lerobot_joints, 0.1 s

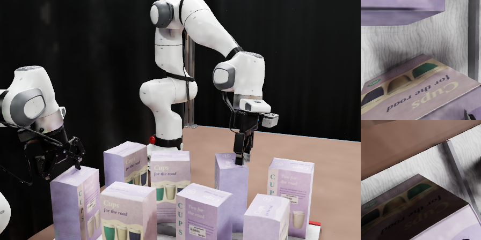R joints 69 -34 32 -160 15 140 -66, -43 -133 221, 10 21 -97, 41 88 23, 81. L joints -37 -1 -2 -130 -13 136 -29, 410 162 222, 0 -22 -98, -1 -98 22, 81. Camera 725 -1132 771, -36 89 -29, 93 38 0
{"right_j1.pos": 69.5, "right_j2.pos": -33.8, "right_j3.pos": 32.3, "right_j4.pos": -159.9, "right_j5.pos": 14.6, "right_j6.pos": 140.1, "right_j7.pos": -66.1, "right_grip.pos": 100, "left_j1.pos": -37.5, "left_j2.pos": -1.2, "left_j3.pos": -2.4, "left_j4.pos": -130.4, "left_j5.pos": -13.2, "left_j6.pos": 136.5, "left_j7.pos": -29.5, "left_grip.pos": 100}

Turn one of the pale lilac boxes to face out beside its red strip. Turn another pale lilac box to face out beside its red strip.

{"right_j1.pos": 73.8, "right_j2.pos": -35.3, "right_j3.pos": 26.9, "right_j4.pos": -163.2, "right_j5.pos": 15.7, "right_j6.pos": 140.8, "right_j7.pos": -77.4, "right_grip.pos": 100, "left_j1.pos": -37.4, "left_j2.pos": -2.8, "left_j3.pos": -2.7, "left_j4.pos": -133.5, "left_j5.pos": -11.7, "left_j6.pos": 138.9, "left_j7.pos": -38.4, "left_grip.pos": 99}
